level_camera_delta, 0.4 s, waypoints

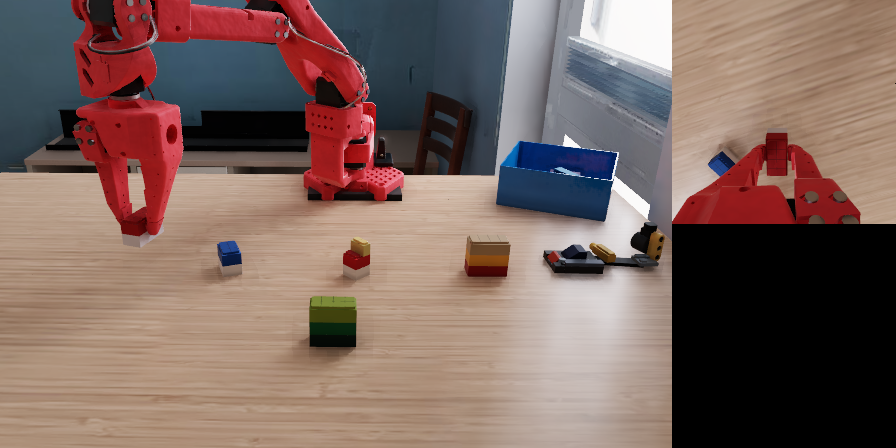R -156 192 458, 0 100 0, -94 0 33, 16. Camera 245, 0 40 92, 100 0 0

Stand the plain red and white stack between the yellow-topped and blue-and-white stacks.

R535500501501451499495
